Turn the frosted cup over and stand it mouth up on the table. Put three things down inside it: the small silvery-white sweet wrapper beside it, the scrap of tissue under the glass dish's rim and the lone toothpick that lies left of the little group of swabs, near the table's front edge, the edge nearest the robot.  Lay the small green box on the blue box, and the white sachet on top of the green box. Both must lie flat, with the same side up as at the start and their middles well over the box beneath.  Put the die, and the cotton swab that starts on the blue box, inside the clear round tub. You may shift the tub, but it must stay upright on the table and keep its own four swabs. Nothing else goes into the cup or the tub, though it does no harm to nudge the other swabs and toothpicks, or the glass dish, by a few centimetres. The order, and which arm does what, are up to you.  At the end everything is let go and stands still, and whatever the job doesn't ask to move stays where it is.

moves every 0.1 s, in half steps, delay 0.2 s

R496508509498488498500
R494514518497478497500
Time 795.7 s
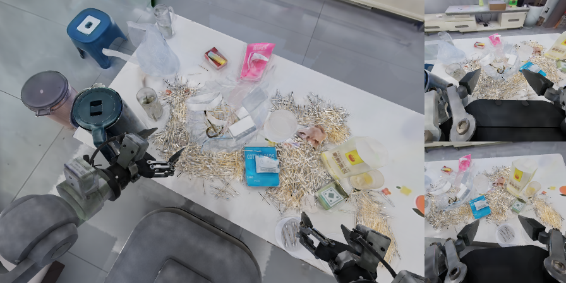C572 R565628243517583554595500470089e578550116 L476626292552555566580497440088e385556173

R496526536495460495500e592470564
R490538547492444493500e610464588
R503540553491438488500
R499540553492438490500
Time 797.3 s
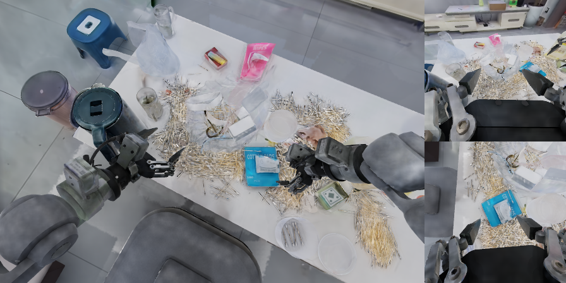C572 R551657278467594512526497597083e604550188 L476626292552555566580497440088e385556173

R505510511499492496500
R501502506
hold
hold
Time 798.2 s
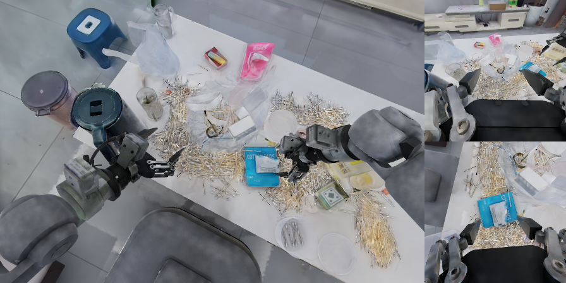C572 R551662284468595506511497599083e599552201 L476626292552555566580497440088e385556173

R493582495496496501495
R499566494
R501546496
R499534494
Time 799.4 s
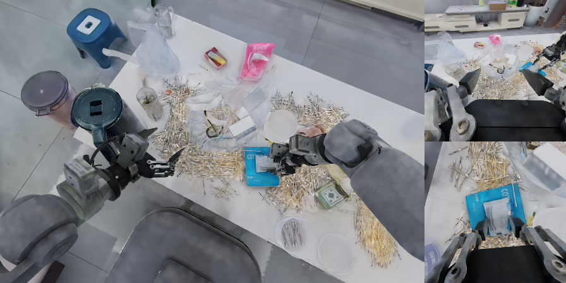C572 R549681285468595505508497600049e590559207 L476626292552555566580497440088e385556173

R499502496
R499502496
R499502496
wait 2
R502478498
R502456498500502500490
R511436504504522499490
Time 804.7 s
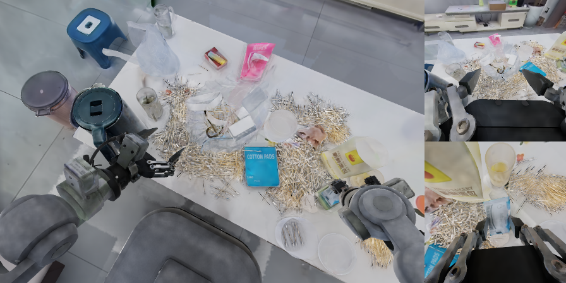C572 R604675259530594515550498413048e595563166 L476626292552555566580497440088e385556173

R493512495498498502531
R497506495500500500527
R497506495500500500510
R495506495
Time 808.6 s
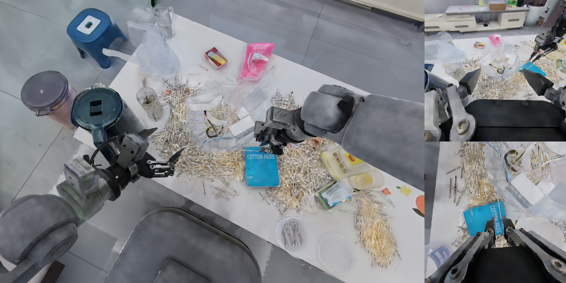C572 R541668296480598504509498600017e587530235 L476626292552555566580497440088e385556173

R502496508
R499496506
R499496506
R499496506
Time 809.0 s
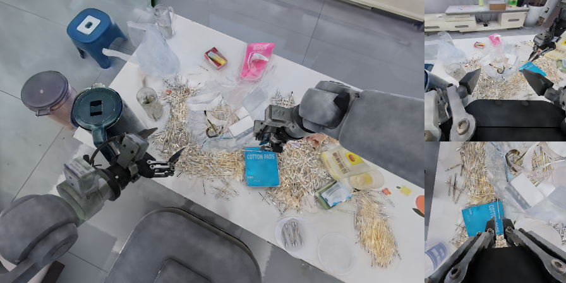C572 R541668297481598503507499600017e586530237 L476626292552555566580497440088e385556173

R499498504
R499498504
hold
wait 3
R494516501
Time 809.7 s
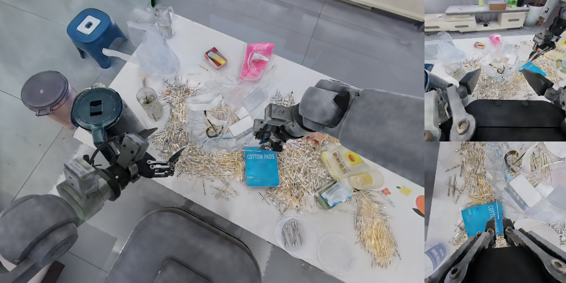C572 R541668297481598503507498600017e585531237 L476626292552555566580497440088e385556173

R490532502
R481560498
R479576497
R486564493
R496544493e481546488
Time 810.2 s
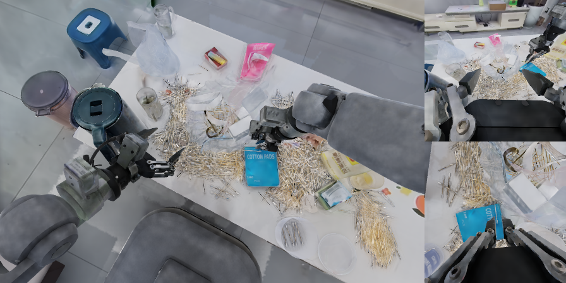C572 R538675299481598503507498600017e581535238 L476626292552555566580497440088e385556173

R503526497e493532485
R495516497
R499512496
R497508497
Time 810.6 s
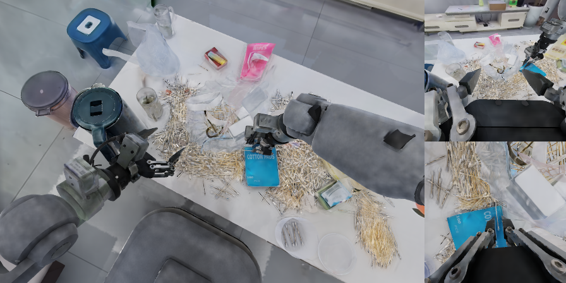C572 R537682299481598503507498600017e576543237 L476626292552555566580497440088e385556173

R497506495
R497504497
R497504497
R497504497
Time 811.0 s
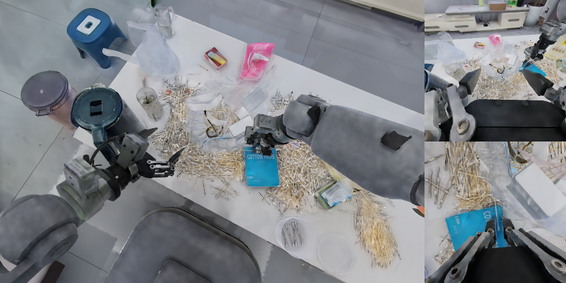C572 R537683299481598503507498600016e576544237 L476626292552555566580497440088e385556173

R497504497
R497504497
R497502497
R497502497
R499502496
R499502496
R497502497
R497502497
R497502497
R497504497
R497504497
R497502497500498500494
R497502497500498500494
R499504496500500500491
R499502494500500500493
R499502496500500500495
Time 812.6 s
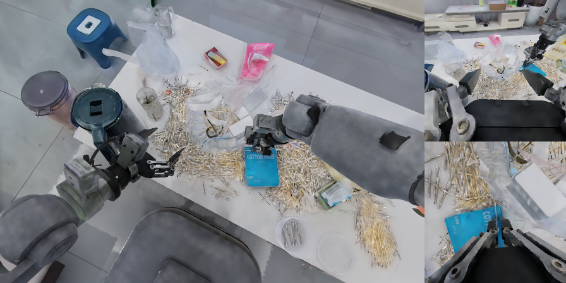C572 R537683299481598503506498600009e575544237 L476626292552555566580497440088e385556173

hold
R507500503
R504500501
R504474501
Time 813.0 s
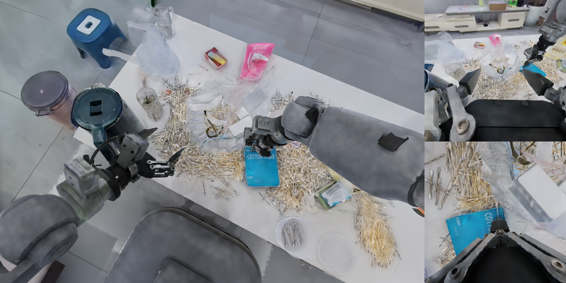C572 R537684298481598503506498600000e576544237 L476626292552555566580497440088e385556173

R502448502
R506410490500504500500
R509386475500510502500
R523408438502522502500e604446426
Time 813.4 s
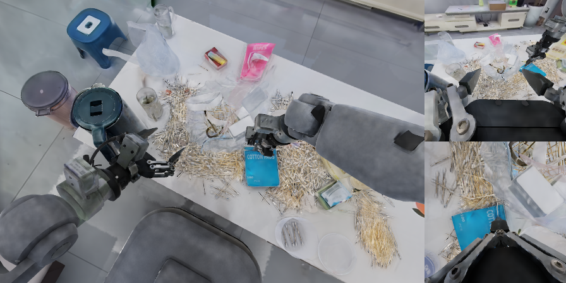C572 R538678297482598503507499600000e581540235 L476626292552555566580497440088e385556173

R537442406502532502500e606470395
R540474374499538504500
R540490366499540504500
R541496362499542504500
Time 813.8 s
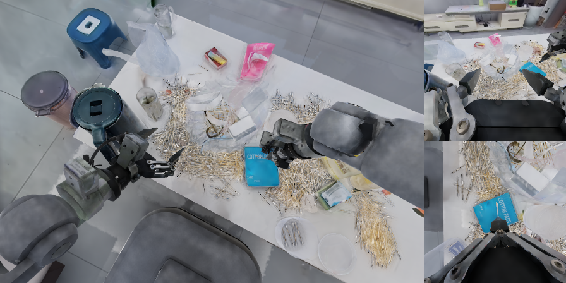C572 R546663283484598507526497596000e600530220 L476626292552555566580497440088e385556173

R543496361498542502500
R544496365498542502500
R544496365498542502500e531474372
R543496372498540502500e522466385
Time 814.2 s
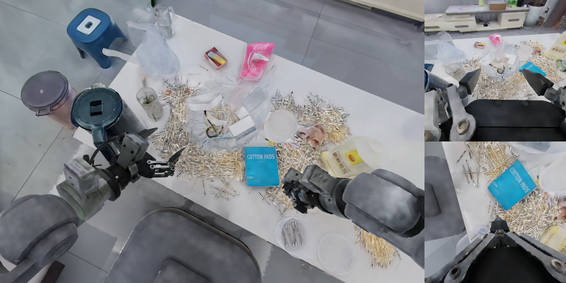C572 R557663257486598513555497584001e612529193 L476626292552555566580497440088e385556173

R541498378498536502500
R526498412498526502500
R514500442498516500500
R502498479500506502500
